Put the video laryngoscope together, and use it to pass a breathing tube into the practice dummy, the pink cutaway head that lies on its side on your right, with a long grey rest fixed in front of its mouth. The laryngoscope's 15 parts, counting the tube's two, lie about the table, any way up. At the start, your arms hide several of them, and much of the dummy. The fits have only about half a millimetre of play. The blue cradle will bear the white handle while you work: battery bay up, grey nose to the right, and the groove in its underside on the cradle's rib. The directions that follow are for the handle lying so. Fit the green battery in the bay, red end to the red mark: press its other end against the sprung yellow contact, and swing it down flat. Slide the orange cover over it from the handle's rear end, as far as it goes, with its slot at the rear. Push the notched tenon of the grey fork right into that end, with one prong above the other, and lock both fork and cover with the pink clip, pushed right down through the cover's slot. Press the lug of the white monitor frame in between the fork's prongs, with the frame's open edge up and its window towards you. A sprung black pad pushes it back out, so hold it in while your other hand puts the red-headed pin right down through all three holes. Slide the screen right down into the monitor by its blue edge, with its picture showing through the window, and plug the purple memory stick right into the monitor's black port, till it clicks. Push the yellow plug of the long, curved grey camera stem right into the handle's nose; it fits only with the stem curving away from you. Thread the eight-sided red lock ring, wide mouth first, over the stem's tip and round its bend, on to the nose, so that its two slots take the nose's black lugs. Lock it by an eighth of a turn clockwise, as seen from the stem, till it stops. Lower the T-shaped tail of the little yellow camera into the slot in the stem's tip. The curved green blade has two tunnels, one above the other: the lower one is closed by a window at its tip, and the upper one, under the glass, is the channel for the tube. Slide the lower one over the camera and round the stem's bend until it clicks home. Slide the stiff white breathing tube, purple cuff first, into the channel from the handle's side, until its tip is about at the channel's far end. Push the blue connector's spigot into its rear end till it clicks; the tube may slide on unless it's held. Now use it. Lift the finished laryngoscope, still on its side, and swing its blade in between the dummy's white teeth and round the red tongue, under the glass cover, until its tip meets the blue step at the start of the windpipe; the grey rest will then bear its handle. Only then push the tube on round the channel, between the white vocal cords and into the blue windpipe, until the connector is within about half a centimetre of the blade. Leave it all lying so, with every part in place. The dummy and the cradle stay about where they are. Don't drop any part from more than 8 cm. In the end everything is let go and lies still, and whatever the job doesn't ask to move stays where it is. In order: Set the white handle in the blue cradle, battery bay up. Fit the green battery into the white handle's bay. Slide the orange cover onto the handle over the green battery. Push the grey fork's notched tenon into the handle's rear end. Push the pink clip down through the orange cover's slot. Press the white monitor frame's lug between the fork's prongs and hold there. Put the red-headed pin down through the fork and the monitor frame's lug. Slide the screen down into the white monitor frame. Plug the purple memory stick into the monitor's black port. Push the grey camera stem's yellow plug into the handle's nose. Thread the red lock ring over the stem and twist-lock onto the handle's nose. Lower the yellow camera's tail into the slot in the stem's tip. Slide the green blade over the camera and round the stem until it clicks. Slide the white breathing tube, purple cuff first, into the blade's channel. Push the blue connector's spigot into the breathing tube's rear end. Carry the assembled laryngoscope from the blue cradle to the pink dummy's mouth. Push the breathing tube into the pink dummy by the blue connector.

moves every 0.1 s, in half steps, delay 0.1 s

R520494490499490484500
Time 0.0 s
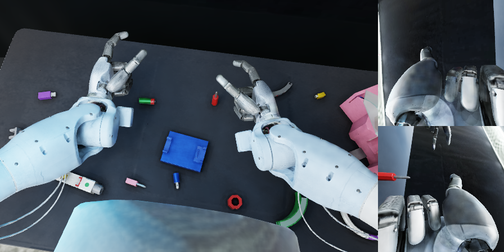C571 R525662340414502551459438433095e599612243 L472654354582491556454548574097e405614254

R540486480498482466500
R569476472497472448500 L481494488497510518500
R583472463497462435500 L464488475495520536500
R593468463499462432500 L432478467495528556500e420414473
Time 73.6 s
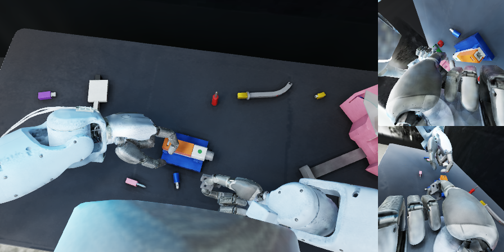C571 R512669275408504539520419556019e612589236 L490669292556570455550515585020e392609244

R498526499430546523490
R498532499432544527490
R497538498433542529490
R497544498440534530490
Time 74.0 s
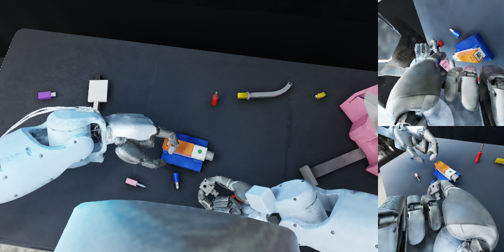C571 R511675275425515564555462574019e611595235 L490669292556570455550515585020e392609244

R497546498448528529490
R498536499462520524490
R498526499474514518490
R498514499487508508490e499520492
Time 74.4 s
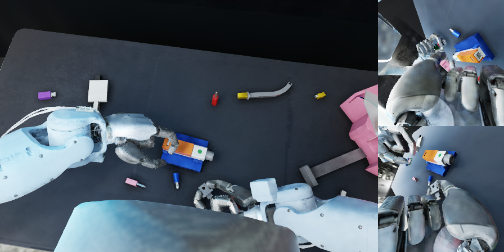C571 R511682275434525571572497569019e609601237 L490669292556570455550515585020e392609244

R498504496e503510490
hold
hold
hold
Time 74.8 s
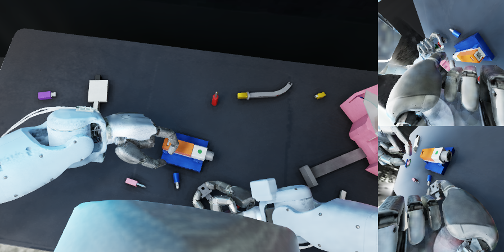C571 R511684275435526572575503566019e609603236 L490669292556570455550515585020e392609244

hold
R500508500
R500514500
R497516500
R497516500
R498508499
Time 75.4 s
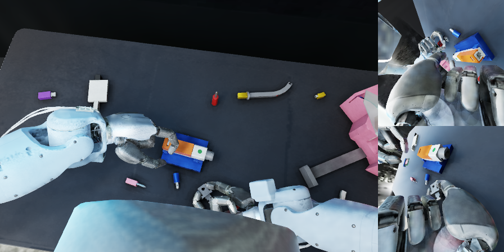C571 R511687275435527571575503566019e608605236 L490669292556570455550515585020e392609244

hold
hold
hold
R500502500498500499515
R500502500498500499515
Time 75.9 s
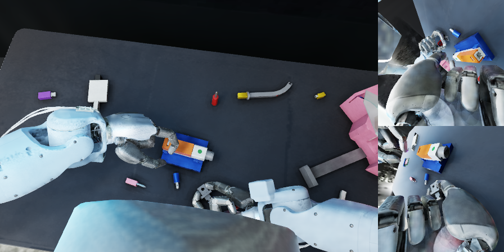C571 R511687275435526571575503566019e607605237 L490669292556570455550515585020e392609244

R500500500500500500513
hold
hold
hold
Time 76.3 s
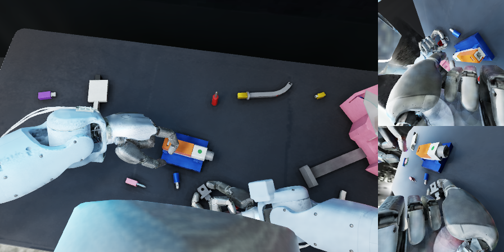C571 R511687275435527571575503566029e608605236 L490669292556570455550515585020e392609245

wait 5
R500484500 L512504491508506506500
R500470500 L524508481517514510500
R507448500 L542512471526526515505
R513432500 L552516464531532518505
R538420499 L556514459533534520516
